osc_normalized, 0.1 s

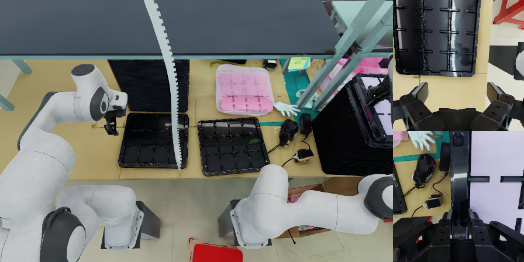R 372 -777 427, -1 0 -100, -7 -100 0, 19. L 332 299 320, -1 -2 -100, -100 -1 1, 85. Camera -156 -26 1135, 49 -2 -87, -2 -100 1

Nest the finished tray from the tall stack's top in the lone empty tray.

[0.000, 0.084, 0.003, 0.000, 0.000, 0.000, 1.00, 0.000, 0.000, 0.000, 0.000, 0.000, 0.000, -1.00]
